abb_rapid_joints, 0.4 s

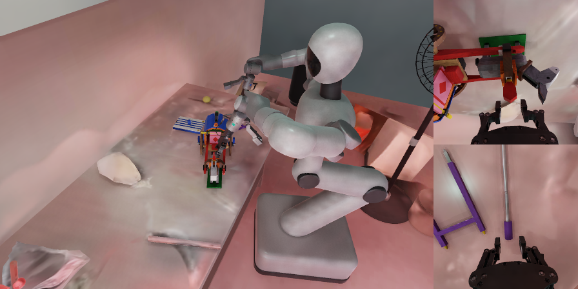R joints 114 93 -130 -96 66 59 22, 362 -477 59, 22 7 -97, 28 -96 0, 32. L joints -122 30 118 -110 6 -9 -66, 442 95 205, 42 3 -91, -6 100 1, 34. Camera 349 975 1016, 8 -74 -66, -99 -11 0
T_ROB_R: MoveAbsJ [114.2,92.9,-129.7,-96.4,65.7,59.0,22.3], vmax, fine, tool0;
T_ROB_R: g_MoveTo 31.9;
T_ROB_L: MoveAbsJ [-122.4,30.0,117.5,-109.8,5.8,-9.3,-65.7], vmax, fine, tool0;
T_ROB_L: g_MoveTo 33.8;

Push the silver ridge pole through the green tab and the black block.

T_ROB_R: MoveAbsJ [111.6,89.1,-132.9,-93.6,70.3,53.9,19.1], vmax, fine, tool0;
T_ROB_R: g_MoveTo 30.8;
T_ROB_L: g_MoveTo 33.9;
